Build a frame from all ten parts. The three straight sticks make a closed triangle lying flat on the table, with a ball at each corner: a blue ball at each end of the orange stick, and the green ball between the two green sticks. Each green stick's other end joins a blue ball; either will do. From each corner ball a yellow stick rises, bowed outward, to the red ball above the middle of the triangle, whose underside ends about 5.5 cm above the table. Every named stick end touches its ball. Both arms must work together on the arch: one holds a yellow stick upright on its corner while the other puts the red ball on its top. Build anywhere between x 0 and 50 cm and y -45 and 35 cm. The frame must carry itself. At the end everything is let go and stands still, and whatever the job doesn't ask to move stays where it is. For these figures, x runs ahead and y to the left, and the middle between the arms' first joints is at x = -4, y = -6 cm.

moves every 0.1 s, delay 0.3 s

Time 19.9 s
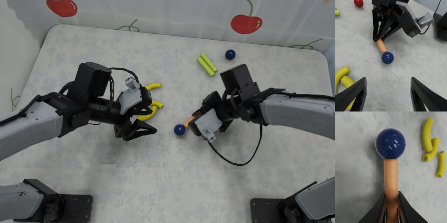C566 R520673319439578514446446565025 L490653308581558504523475406054

hold
hold
hold
hold
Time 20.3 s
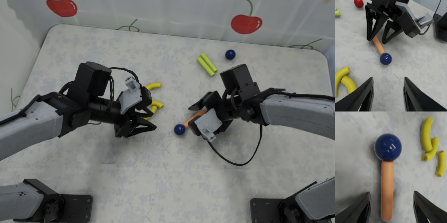C566 R520673319439578515446446565060 L490652308581558504523475406043

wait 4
R503493500
R506487500501500501500
R508475500502500501500 L506505503499497505500
R509468501503499501500 L512509507498495509500
R515465502498502500500 L524516513498488516500
R520465504493504499500 L531523517497482523500
R529467525485514499500 L535525519500476525500
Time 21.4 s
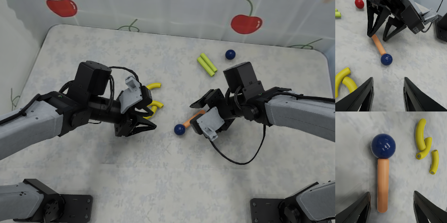C566 R522668319439577518447443563060 L491652309580559505523476406043

R536471541480522500500 L535524522503471526500
R543477552475529502500 L529521519506469523500
R547485551471533504500 L525518517508469520500
R545495546468536506500 L513514515508472515500
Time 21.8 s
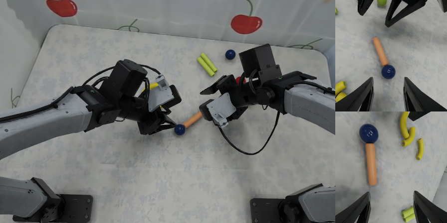C566 R531655330442578524456446571060 L506657311566574512536482409043

R541499546468539507500 L506510513508476512500
R529510546468541508500 L497507511506481508500
R520519548468543508500 L493505510504486506500
R510529546470543508500 L491505508502490504500
